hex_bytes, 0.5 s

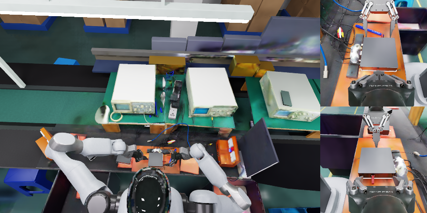R 57 1306 423, -73 68 3, 4 0 100, 79. L -67 1309 427, 62 78 1, 0 0 -100, 0. Camera 1344, 2 82 57, 100 -2 0

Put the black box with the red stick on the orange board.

7318508538238027DE4137537D885980D7F37F0FFF
